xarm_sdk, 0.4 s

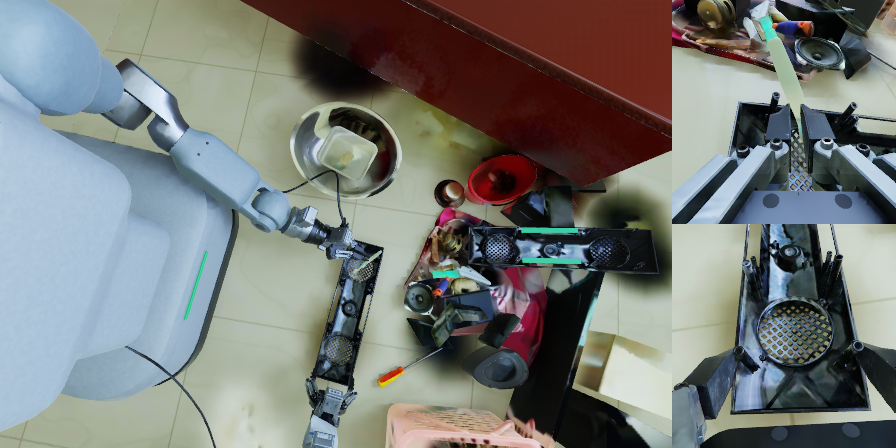R 399 -132 55, 1 71 -71, 100 -3 -2, 86. L 418 165 91, 88 -15 -45, -6 -98 21, 8. Camera 357 65 1002, -5 19 -98, 97 23 0
right.set_servo_cartesian([398.8, -132.0, 54.5, -178.7, -44.9, 87.4])
right.set_gripper_position(721)
left.set_servo_cartesian([418.2, 165.3, 91.0, 154.4, -60.4, 19.4])
left.set_gripper_position(69)

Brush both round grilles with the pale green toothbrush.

right.set_servo_cartesian([398.9, -131.9, 54.6, -178.7, -44.9, 87.4])
right.set_gripper_position(587)
left.set_servo_cartesian([420.0, 151.6, 90.5, 154.4, -60.6, 19.4])
left.set_gripper_position(0)
